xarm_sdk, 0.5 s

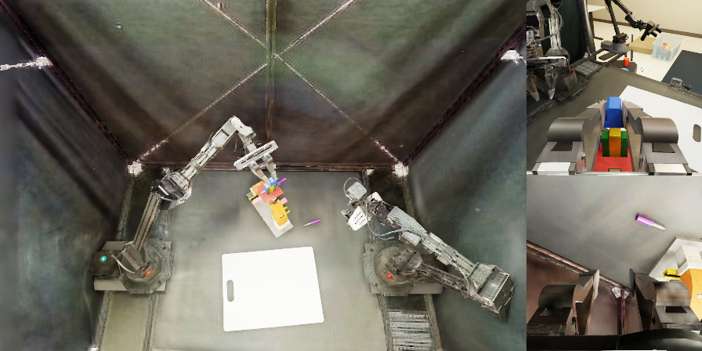R 181 -286 174, 40 41 -82, -71 70 0, 32. L 223 -6 329, -77 -53 -37, -56 83 -1, 16. Camera -210 14 1247, 44 1 -90, 1 -100 0
right.set_servo_cartesian([181.1, -286.4, 174.1, 179.9, 34.8, -134.9])
right.set_gripper_position(468)
left.set_servo_cartesian([222.6, -6.2, 329.2, -178.2, -68.4, -147.4])
left.set_gripper_position(230)

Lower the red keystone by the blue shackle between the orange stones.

right.set_servo_cartesian([181.2, -286.4, 174.1, 179.9, 34.8, -134.9])
right.set_gripper_position(483)
left.set_servo_cartesian([233.4, -5.6, 313.3, -178.8, -69.9, -145.9])
left.set_gripper_position(0)
